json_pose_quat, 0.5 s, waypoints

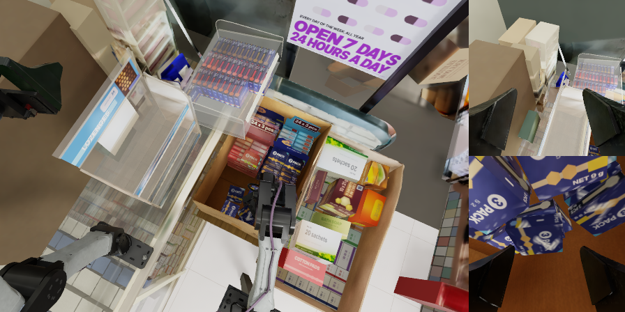R 291 -108 83, -8 -1 -100, -58 -81 5, 87. L 255 314 875, 94 33 -8, 33 -94 0, 87. Camera 159 -87 1228, 27 13 -95, 43 -90 0
{"right": {"position": [0.291, -0.108, 0.083], "rotation": [0.017, 0.951, -0.306, -0.035], "gripper": 0.087}, "left": {"position": [0.255, 0.314, 0.875], "rotation": [0.115, -0.724, -0.125, -0.669], "gripper": 0.087}}

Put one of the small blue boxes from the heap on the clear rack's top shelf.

{"right": {"position": [0.301, -0.099, 0.076], "rotation": [0.006, 0.954, -0.301, -0.016]}}
